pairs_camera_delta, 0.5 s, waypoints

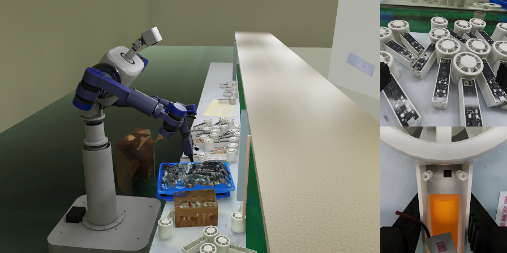R 11 182 1919, 24 92 32, -4 34 -94, 26. L 28 -72 2320, 92 39 2, -11 30 -95, 82. Camera 858, 0 -94 -34

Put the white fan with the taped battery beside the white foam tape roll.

R: position x=+47 y=-52 z=-20 rotation rx=+0.1 ry=+0.6 rz=+0.3 grip=-26 | L: position x=+0 y=+0 z=+0 rotation rx=+0.0 ry=+0.0 rz=-0.1
